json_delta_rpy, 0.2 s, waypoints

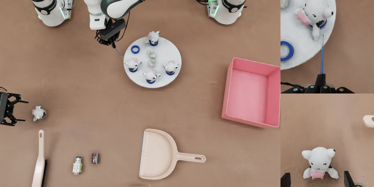R 623 -545 99, -8 51 -86, 99 -6 -12, 84. L 292 -127 153, 20 15 -97, 64 -77 2, 3. Camera 871 32 1047, -34 -2 -94, 0 100 -2

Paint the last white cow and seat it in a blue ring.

{"right": {"position": {"x": -0.4, "y": -1.5, "z": 0.6}, "rotation": {"roll": 0.0, "pitch": -0.2, "yaw": -0.1}, "grip": 0.95}, "left": {"position": {"x": -2.9, "y": 5.7, "z": 7.4}, "rotation": {"roll": 0.8, "pitch": 0.8, "yaw": 0.0}, "grip": 0.00}}
